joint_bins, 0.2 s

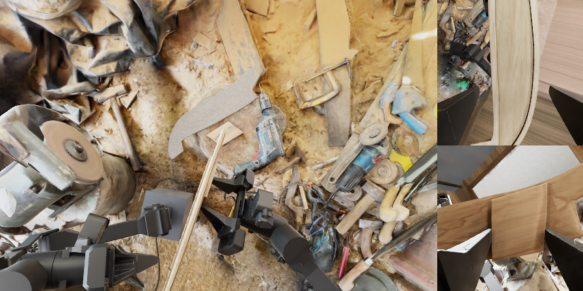R joints 51 32 16 35 -21 43, 119 49 350, 28 91 31, 83 -7 -56, 61. L joints -68 22 86 -80 10 -102, -7 130 423, 19 -94 -27, 30 -21 93, 86. Camera 161 37 903, 12 2 -99, 18 -98 0

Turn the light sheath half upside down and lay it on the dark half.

128 128 128 128 128 128 137 130 128 123 133 130 128 255
